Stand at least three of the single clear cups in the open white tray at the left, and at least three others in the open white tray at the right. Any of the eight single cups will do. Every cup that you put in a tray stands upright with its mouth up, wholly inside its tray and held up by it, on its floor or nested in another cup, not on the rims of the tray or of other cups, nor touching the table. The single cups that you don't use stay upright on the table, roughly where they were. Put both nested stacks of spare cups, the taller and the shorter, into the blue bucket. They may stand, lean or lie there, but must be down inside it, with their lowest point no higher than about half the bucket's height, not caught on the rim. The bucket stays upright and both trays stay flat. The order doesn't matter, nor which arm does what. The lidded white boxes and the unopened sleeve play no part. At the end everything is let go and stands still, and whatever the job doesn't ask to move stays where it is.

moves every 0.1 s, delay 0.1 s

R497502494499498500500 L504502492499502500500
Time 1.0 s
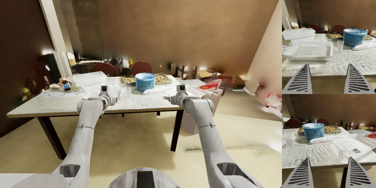C527 R558605443497540592600502502119e551590284 L442606441496540592600499505119e437590282 E500527

R494503488498496499500 L507503483498504501500
R488508476497494498500 L514508468497507502495
R483510468496492498500 L519511457496510502495
R479514458494489498490 L524515445494512502492
R477515451493486497490 L526515437493513502495
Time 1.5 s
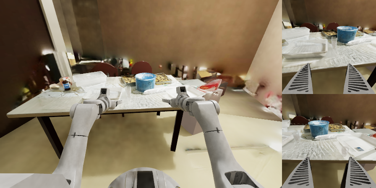C527 R553606433489544589599500512116e556593279 L448607427505543590600502493112e433593274 E500527

R476516447493486497490 L528516434493514502492
R476517446493486497494 L527517434493514503495
R474517445493485496491 L527517434493514503492
R476517445493485496494 L528516434493515503495
R476517445493486496492 L527515435493514503492
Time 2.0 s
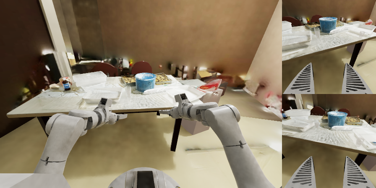C527 R541612406470554579593498537098e569597267 L464612396525553581595503468099e421594256 E500527

R476517445493486496494 L525515436493514503495
R475516446493486497491 L525515436493514503492
R477516448493486497494 L525515436493514504495
R477515448493486496492 L526514435493514503492
R478515448493486496495 L525515434493514504494
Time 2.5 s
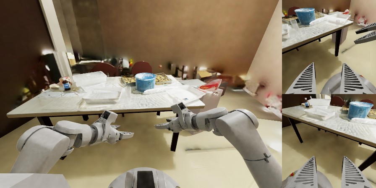C527 R528618380455564563581499559084e582597259 L479618364542562566583503445085e409588243 E500527

R481513454494488497494 L521514441493512504493e465470490
R486512462495491497500 L518512448494510504500e470472496
R490510472496493497500 L510510462496508504500
R494508480497495497500 L507508472497506502500
R498504490499498498500 L504503486498503501500
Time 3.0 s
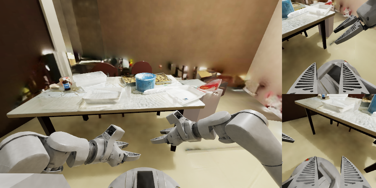C527 R520623360448570548569501573076e594592256 L489623340549570552572501431076e397578238 E500527

R500502497 L504500494
R499501498
R499502498
R499502498
R499502498
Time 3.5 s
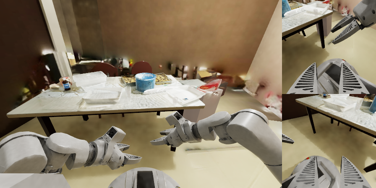C527 R520624359448571548568500573076e596591257 L490623337550570550571500429076e395577238 E500527

R499501498
hold
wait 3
B505499500
B510499500
B515499500
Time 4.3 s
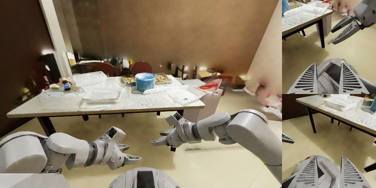C527 R519624359448571547568501573076e596591257 L490624337550571550571500429076e395576238 E500527

B518498500
B520498500
B521497500
B521497500
B521497500
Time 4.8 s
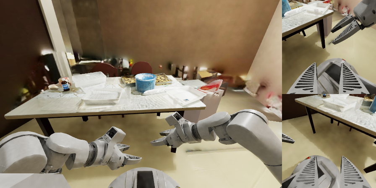C527 R516626361449571548569501572076e591593258 L486626340551571549569500428076e390578242 E500527

B521497500
B521497500
B521497500
B522497500
B522497500
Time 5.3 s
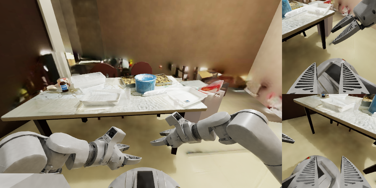C527 R520626362448571548568501573076e596594260 L490626341550571550570500429076e395579242 E500527

B522497500
B521497500
B521497500
B521497500
B521497500
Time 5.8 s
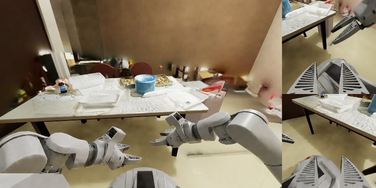C527 R521627360448571548568501573076e598594258 L492626339550571550570500429076e397579239 E500527

B521497500
B521497500
B521497500
B522497500
B522497500
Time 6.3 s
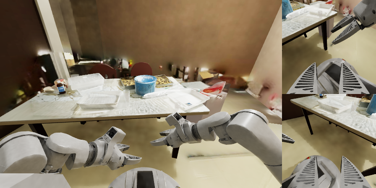C527 R520626361448571547568501573076e597593259 L490625340550571550571500429076e396578240 E500527

B522497500
B521497500
B521497500
B521497500
B521497500
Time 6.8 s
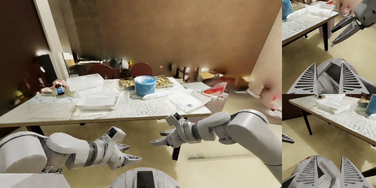C527 R520627360448571547568501573076e597594258 L491627339550571550570500429076e396580239 E500527

B521497500
B521497500
B521497500
B522497500
B522497500
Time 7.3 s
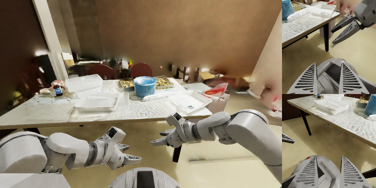C527 R521626363448571547568501573076e598593260 L492625341550571550571500429076e398578242 E500527

B522496500
B521496500
B521496500
B521497500
B521497500
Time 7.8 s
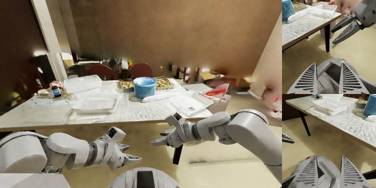C526 R521625362448571548568501573076e598592260 L491624341550571550570500429076e397577242 E500527

B521497500
B521497500
B521497500
B521497500
B522497500
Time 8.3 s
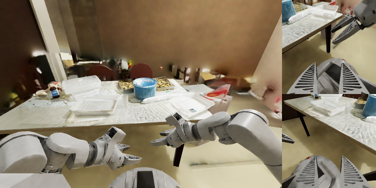C527 R518626362448571548568501573076e595594259 L489626341550571550570500429076e394579242 E500527

B522497500
B522497500
B521497500
B521497500
B521497500
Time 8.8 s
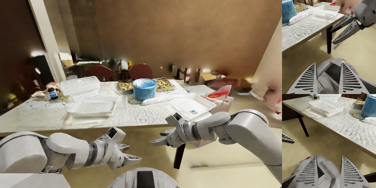C527 R521627361448571547568501573076e599594259 L492627339550571550571500429076e398579240 E500527

B521497500
B521497500
B521497500
B521497500
B521497500
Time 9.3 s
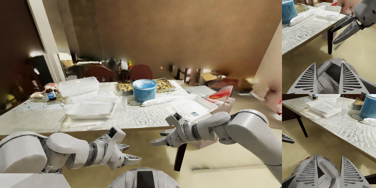C528 R522626360448571548568501573076e598594258 L492626339550571550570500429076e397579240 E500527

B522497500
B522497500
B522497500
B521497500
B521497500
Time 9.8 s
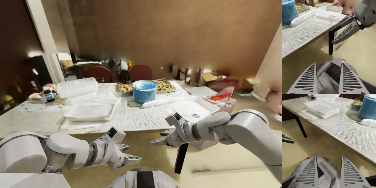C527 R519626362448571547568501574076e597593260 L490625340550571550571500429076e396578240 E500527

B521497500
B521497500
B521497500
B521497500
B521497500
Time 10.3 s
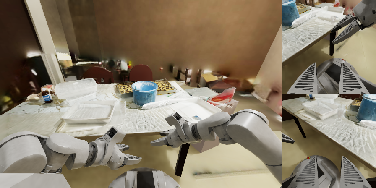C527 R520628361449571548569501573076e596595258 L491627340551571549570500428076e395580242 E500527

B521497500
B522496500
B522496500
B522497500
B522497500
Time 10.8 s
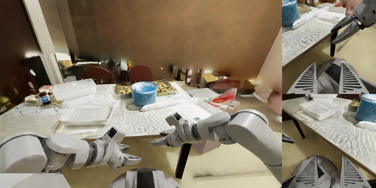C527 R518626362449571548569501572076e593593258 L488625341551571549569500428076e392578243 E500527

B521497500
B521497500
B521497500
B521497500
B521497500
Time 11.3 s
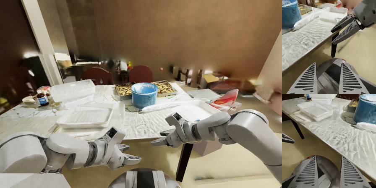C527 R521627362448571548568501573076e598595260 L491627341550571550570500429076e397580242 E500527

B521497500
B521497500
B521497500
B521497500
B521497500
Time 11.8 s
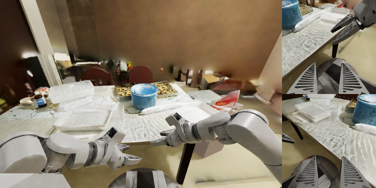C527 R518626362448571547568501573076e595593259 L489625340550571550571500429076e395578241 E500527

B522497500
B522497500
B522497500
B522497500
B521497500
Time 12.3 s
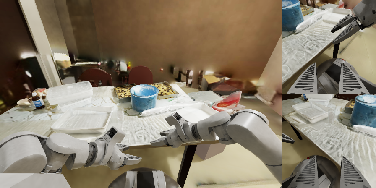C527 R520626362448571547567501574076e598593260 L491625340550571551571500430076e397578239 E500527

B521497500
B521496500
B521496500
B521497500
B521497500
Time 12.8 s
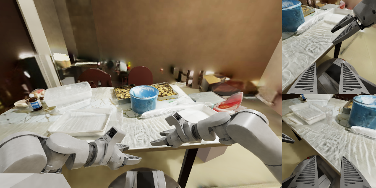C528 R523628359448571547568501573076e600595257 L493627338550571550570500429076e399580238 E500527

B521497500
B521497500
B521497500
B522497500
B522497500
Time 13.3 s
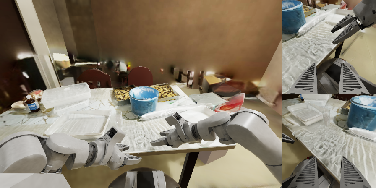C528 R522629361448571548568501573076e599597258 L493629339550571550570500429076e397582240 E500527

B522497500
B521497500
B521497500
B521497500
B521497500
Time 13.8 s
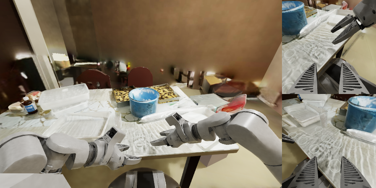C528 R517628360448571548568501573076e594596257 L488628338550571550570500429076e393581240 E500527

B521497500
B521497500
B521497500
B521497500
B522497500
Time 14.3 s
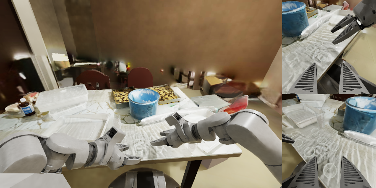C527 R518629365448571547568501573076e595596263 L489629343550571550571500429076e394582244 E500527

B522497500
B522497500
B521497500
B521496500
B521496500
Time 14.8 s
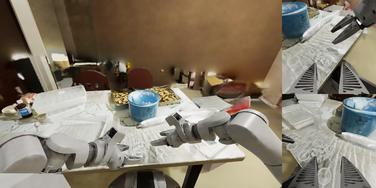C528 R526626361448571548568501573076e602593258 L496625339550571550570500429076e401578241 E500527

B521497500
B521497500
B521497500
B521497500
B521497500
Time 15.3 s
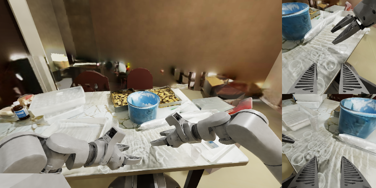C527 R520625363448571548569501573076e596592260 L490624342551571550570500428076e395577244 E500527

B522497500
B522497500
B522497500
B517497500
B511497500
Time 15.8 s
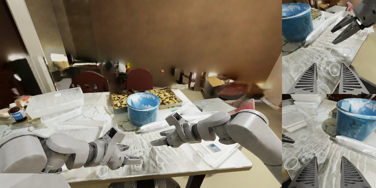C527 R522625362449571548569501572076e597593258 L492625341551571549569500428076e396578243 E500527

B507498500
hold
hold
hold
hold
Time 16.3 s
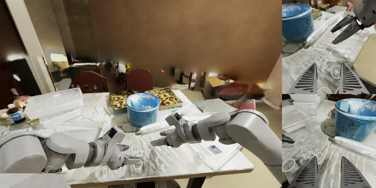C528 R520628358448571548568501573076e596595256 L491628337550571550570500429076e396581239 E500527

hold
R502500508 L501500507
R503501516500501500500 L501500513500499500500
R502502525500502500500 L503502522501498500500
R502503530501502501500 L504504529501498500500
R502508530501503501500e504495515 L505508531501497499500
R501515526e505495511 L503513531502497499500
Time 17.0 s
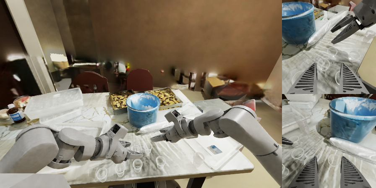C528 R521631367449571548570502571076e596595261 L492630345549571550572500430076e396582246 E500527

R501516518501502500500 L503515522502497500500e495493513
R500515511 L502517513e492491510
R498514505501501500495 L502514507500499500495
R499513503500501500495 L501511505500500499495
R499510502500500500492e508495500 L500508505501500500492e494492503
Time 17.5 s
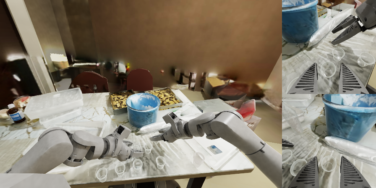C528 R521638374450571550572501570073e596594263 L494638352548571552574500433072e395580252 E500527

R499508502500500500492e510494501 L500508503501500500492
R502503504501500500492 L501503501501500500492
R500499503501500500492 L502500500500500500492
R499499500500500500492 L501499500500500500492
R499500500500500500492 L501500500500500500492
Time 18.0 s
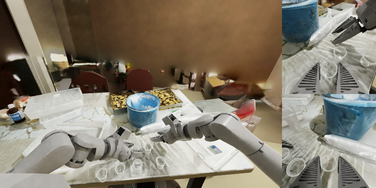C528 R521641374451571550572501569057e598593263 L493641353548570553574501433056e394579252 E500527

R499500500500500500492 L501500499500500499492
R499500500500500500492 L501500499500500499492
R499493500500500500495 L501493500500500500495
R500486500500500500495 L501486500500500500495
R501473502501500500506 L501474500500500500506e497496509
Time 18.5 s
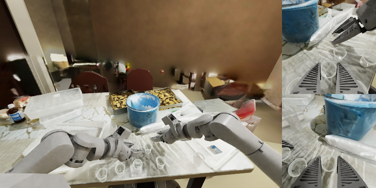C528 R520640373450571549572502570052e598593264 L493639353548570553574501433051e394579253 E500527

R502465502 L501466500e498496512
R501464502e503492520 L498464503
R501466503e503491522 L500466502
R506478506 L502480501e499496509
R504491504 L499492504
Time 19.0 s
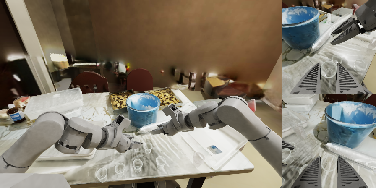C528 R519625373450571549571501570052e598591271 L494624353548571552574500433051e395579258 E500527

R502498501
R502498502
R502498502
R502499501
hold
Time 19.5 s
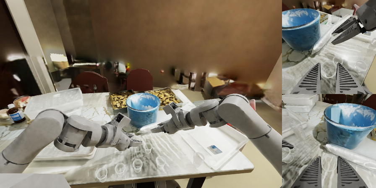C528 R520624374450571550572501570052e598590272 L493623353547570553574501433051e395578259 E500527

hold
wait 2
R505498499500502500500 L491499501500498499500
R511497498500503500500 L483497502500496500500
R518497494499504500500 L470496502500494500500
R525496493499506500500e516493488 L458495503499491500500e478474477
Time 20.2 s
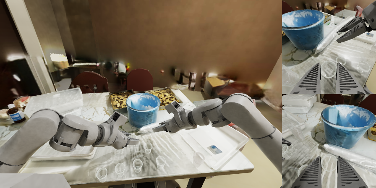C528 R523622374452571552574501567052e599590270 L488621355545569556577501436051e393576255 E500527

R538495492500509499500 L448496503499489500500e476468471
R545493490500511499500 L436495507499487502500
R548498485499511500500e518494469 L437500502498487501500
R552501485499512499500 L436502503498486500500e490480466
R550505484498512500500 L436506503498486500500e491478468
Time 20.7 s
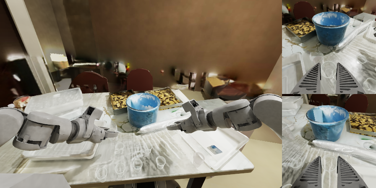C528 R545616371462570560585500553052e607587259 L458616360532569565589501455051e386567241 E500527

R549508483498512500500e515491461 L437507503498486500500
R549514483498512500500e516488455 L436510504498486500500
R549518485499512500500 L433511507499486500500e498489480
R546525485499512500500 L433516507499486500500e497487483
R542528485499512501500 L434520506499485501500
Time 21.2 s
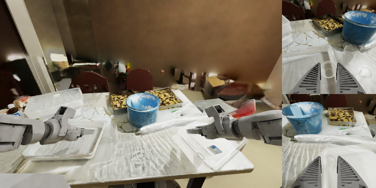C528 R572620365477571567595500533052e612584241 L425618363515569570598499479051e384560228 E500527

R534527488499510501500e504489464 L437522507499485501500
R527527491499509501500e505487471 L437523508500486501500
R520525494499507500500 L449525507500488501500e501502497
R514523496499506500500 L462526504500490500500
R507520497500503500500 L473523502500493501500
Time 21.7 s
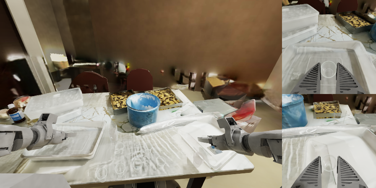C528 R587632361487571569598501517052e612582226 L396629367499570571600499503051e385561225 E500527

R505516498 L483521501500495501500
R501514498 L491517501
R500512498 L493513502
R501509499 L495510501
R501508499 L495508500
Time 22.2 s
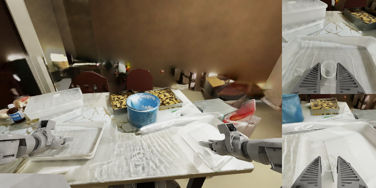C528 R589638361489571570599501515052e611582223 L390638367494570571600500509051e385563225 E500527

R499506500500501500518 L497505500500500500520
R498505500500501500518 L498504500500500500520
R498502500500500501512 L498502500500500501512
L498501500
L498500500
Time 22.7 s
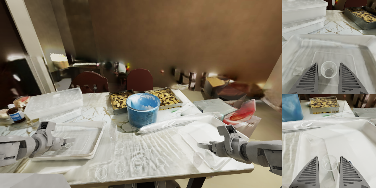C528 R589640360489571569599501515068e610582222 L390640367494570571600499509069e386563226 E500527

L497500500
hold
hold
hold
hold
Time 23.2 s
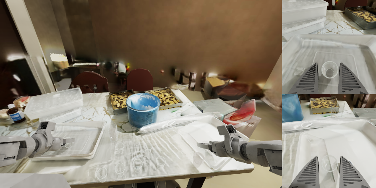C528 R589640360488571569599502515069e610582222 L389640367494570571600500509069e386562225 E500527

R500495500 L501493498
R500489500 L501487495
R499480499500498499500 L506479490499503499500
R496475498500496499500 L511474487499506499500
R479475492499491500500 L531472485499510499500
R462478486499486500500 L550473484498514499500
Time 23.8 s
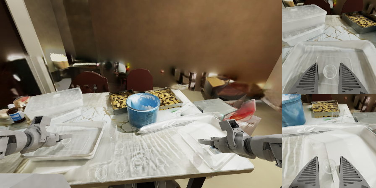C528 R586630360484571569598501521069e613580223 L393627364498569573600501502069e384559222 E500527

R451486480499483500500 L562479486498516499500
R445495476499483500500 L566484489499517500500
R446500477500483499500 L569491490499517500500
R442502477500482499500e512486502 L571497490499517500500
R442503477499482500500 L571503491499517499500
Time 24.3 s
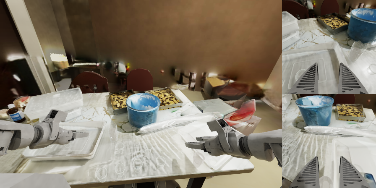C528 R562626350467571562589501546069e617575224 L422619360516570570597501477069e382554224 E500527

R442503477500482500500 L570505492499516499500
R444502479500482499500 L566506495501516500505
R444500480500483500500 L565507496501516500505
R453498485501485500505e506499524 L555508498501514500500
R459498487501487500505 L546505501502512501500
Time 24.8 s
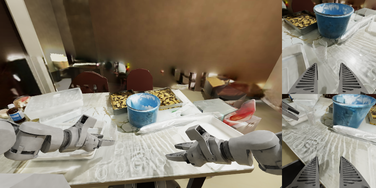C528 R534628338449572548571502571070e622570231 L457626355536571560586499450072e380552236 E500527

R472497493501491499500 L532503502502508501500
R481496497502494500500 L519499505502505501500
R491498498501497500500 L508498505
R496499499 L500496505
R499500499 L499498503
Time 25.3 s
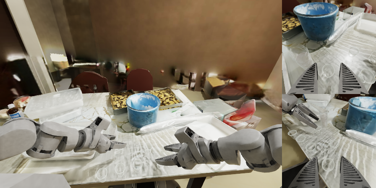C528 R523628335444571543562501579072e624570238 L470628355542571557580500440072e379551246 E500527

R500501498 L499499502
R500502497
R500502497
R500501498
R500501498
hold
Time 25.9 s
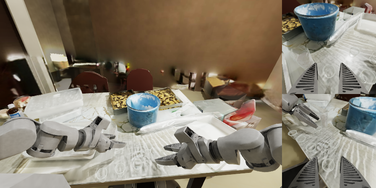C528 R523628335444571543562501579072e624570239 L470628356542570557580500440072e379551247 E500527

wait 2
R499506500 L501505501
R498512501 L502511501
R498514504 L501515503
R498514506 L502516503
R498514506 L502515504
